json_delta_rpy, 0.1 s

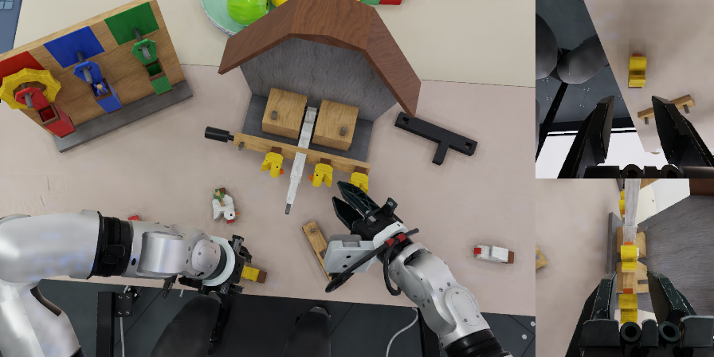R 299 -142 103, 70 61 -38, 53 -8 84, 28. L 181 -9 60, -8 -38 -92, 98 -20 -1, 36. Camera 141 -49 820, 24 2 -97, 7 -100 0

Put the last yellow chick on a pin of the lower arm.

{"left": {"grip": 0.46}}
